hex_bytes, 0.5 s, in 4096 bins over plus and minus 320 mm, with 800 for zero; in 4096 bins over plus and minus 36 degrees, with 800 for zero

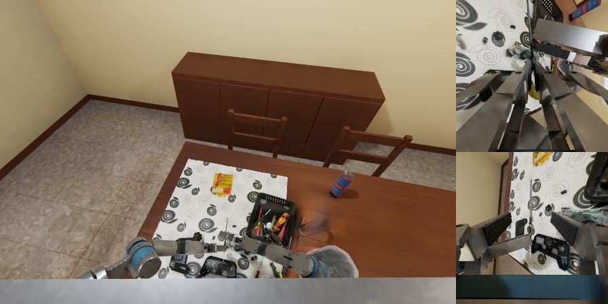R 7 891 329, -56 69 46, 76 65 -5, 75. L -20 894 284, 65 72 23, 76 -64 -15, 4. Base. Camera 1040, 0 75 66, 100 0 0

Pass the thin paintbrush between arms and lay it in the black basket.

8037FE8308027F47FF5DD800800800800800800FFF800800800
